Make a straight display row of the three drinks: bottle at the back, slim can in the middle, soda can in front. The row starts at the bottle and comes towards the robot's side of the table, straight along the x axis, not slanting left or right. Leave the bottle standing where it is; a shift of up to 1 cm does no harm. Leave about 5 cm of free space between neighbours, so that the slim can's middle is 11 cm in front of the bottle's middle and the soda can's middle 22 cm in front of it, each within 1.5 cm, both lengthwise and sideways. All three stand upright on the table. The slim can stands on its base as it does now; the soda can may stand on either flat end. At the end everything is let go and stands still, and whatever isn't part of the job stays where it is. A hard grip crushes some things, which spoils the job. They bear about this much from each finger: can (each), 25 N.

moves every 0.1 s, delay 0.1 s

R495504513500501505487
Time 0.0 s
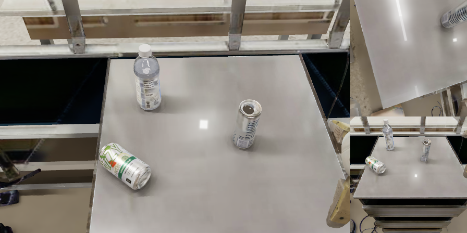C551 R568651335477594527483523404173e581613228

R491508526499503510486
R490512533498504511470
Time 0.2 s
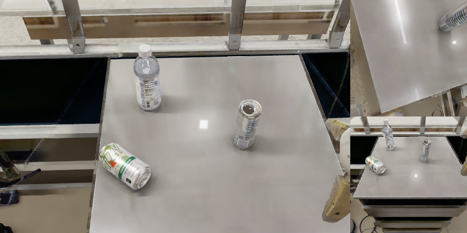C551 R566651339471592527479522405160e582614232

R489513534498503511476
R488513534498503511488
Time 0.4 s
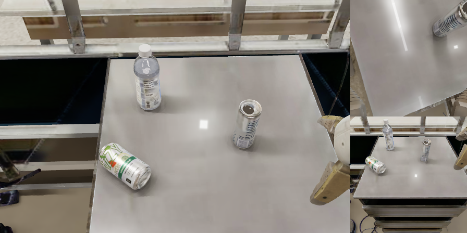C551 R563653346464589527476519405138e583615238

R492510524499503507500
R492509524499502507477
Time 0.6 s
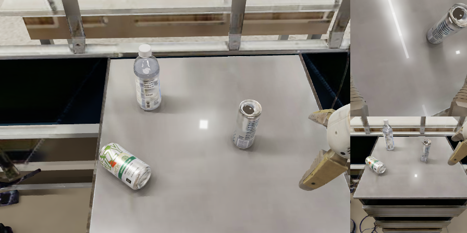C551 R562655351460588527473517405136e583616242

R490509530499503510477
R488513535498503511489
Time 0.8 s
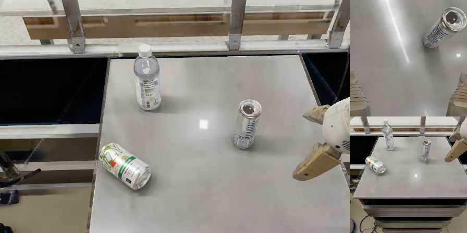C551 R560656356455585528470515406120e584618247

R492510524498502508500
R492510524499502508486
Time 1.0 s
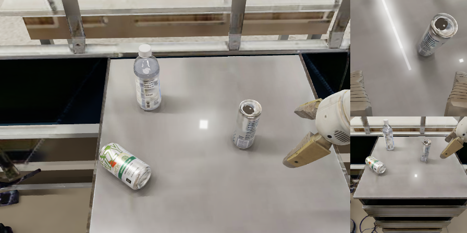C551 R558658362450582527467512406114e585620253

R492509527499503509486
R492511525498503508493
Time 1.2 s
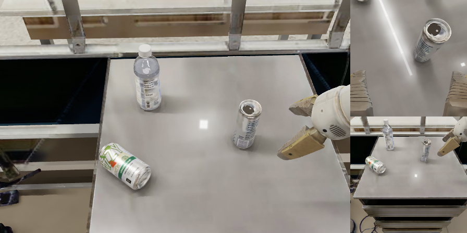C551 R556659367445579528465509407104e585622257

R493509521499502506500
R495507517499501505500
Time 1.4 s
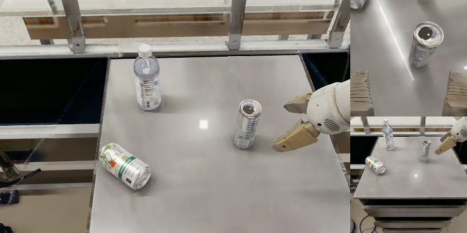C551 R554661372441575529463506407100e586625262

R496505514499501505500
R496505511499502504500e498503509
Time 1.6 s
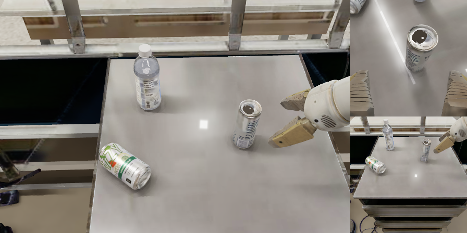C551 R553662375439573529462504408100e586626264

R496504509499502503500e497501507
R497504507500501502500
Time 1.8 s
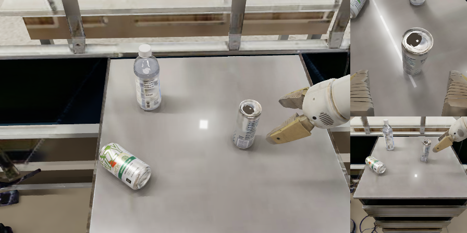C551 R553662377437572529460503408100e586626266

R497503506500500503500
R498503505
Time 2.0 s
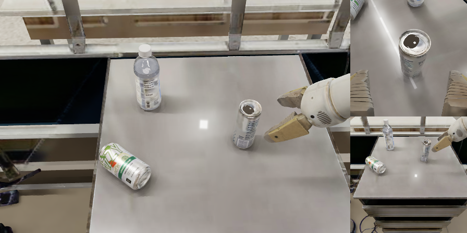C551 R552663378436571530460502408100e586627267

R499503506499501502500
R498502506500501502500
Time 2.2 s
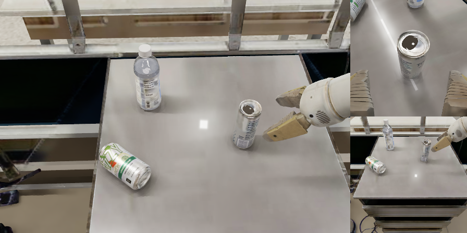C551 R552663379435570529460502408100e586627268

R499502505
R499501502
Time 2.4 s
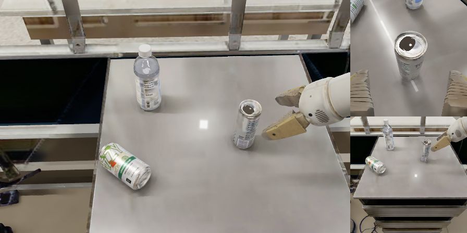C551 R551663380435570530459501409100e586628268

hold
hold
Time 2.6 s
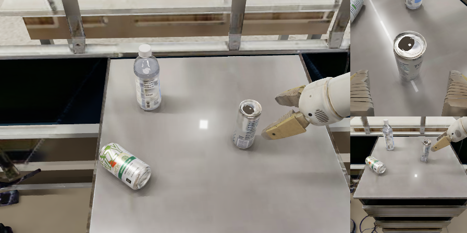C551 R551664380435570530459501409100e586628269

hold
R490509505
R482519509
R476526510499499500494
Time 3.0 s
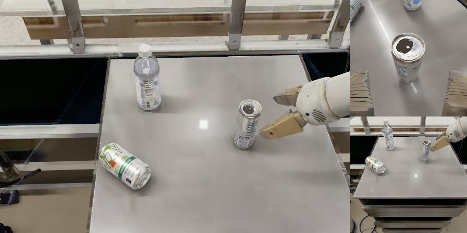C551 R549665382435569531459502409100e586628269

R475527510499500500494
R482518507499500500495
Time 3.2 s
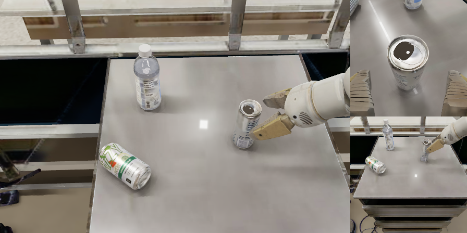C551 R545670384435569531459502409096e585629271

R487514504499499500488
R488514505499500500488
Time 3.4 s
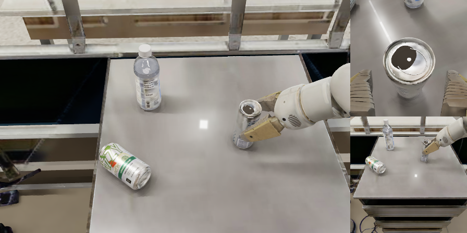C551 R541673385434569530459501409091e584629272

R489513503499500500488
R493508502500499500491
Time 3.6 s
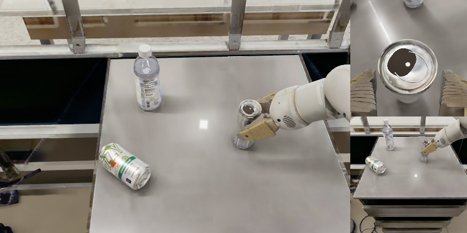C551 R539676386434569530459501409081e584629273

R497504501500499500488
R498503500500500500488
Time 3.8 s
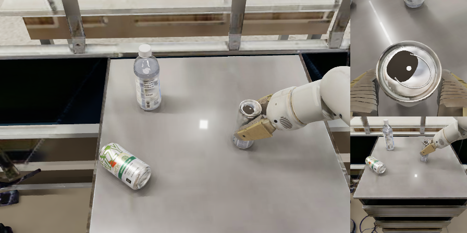C551 R538677387434569530459501409074e584630273

R499502500500500500488
R500501499499500500488
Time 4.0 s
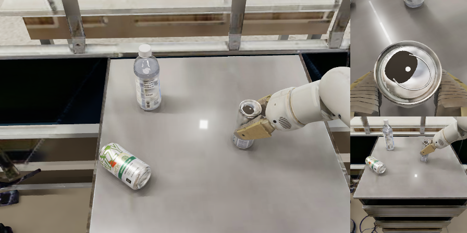C551 R538678387434569530459501409063e584630274

R500500500500500500488
R500500500500500500488
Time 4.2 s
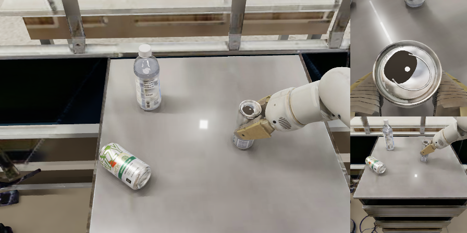C551 R538678387434569530459500409061e584630274

R500500500500500499488
R500500500500500499488
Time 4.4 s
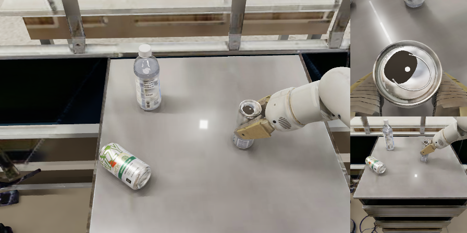C551 R538678387434569530459501409059e584630274

R500500500500500500494
R501500500500500500494
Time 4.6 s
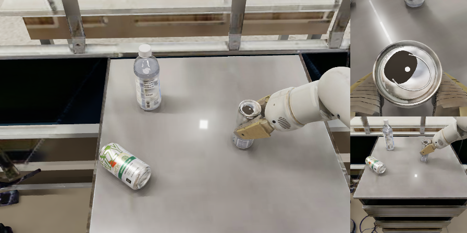C551 R538678387434569530459501409059e584630274

R501492500500500500494
R500484500500500500504
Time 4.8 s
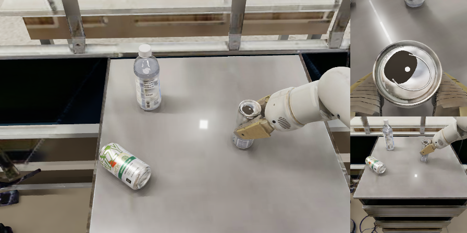C551 R538677387434569529459500409059e584630274

R492475502500506500500
R484470503500511500500
